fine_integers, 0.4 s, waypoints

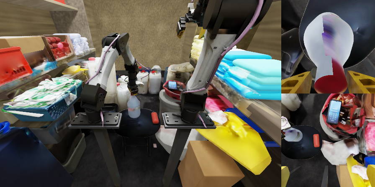R 275 -247 1086, 51 0 -86, -2 -100 -1, 94. L 412 75 659, 3 0 -100, -87 -50 -2, 42. Camera -320 2 1114, 85 1 -53, 1 -100 0
27537,-24724,108553,-30251,318,-8226,9440,41223,7455,65855,-27097,15665,-402,4169

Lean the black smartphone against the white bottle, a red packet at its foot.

27533,-24721,108556,-30250,317,-8225,9440,43744,8222,65554,-27074,15829,21,3590
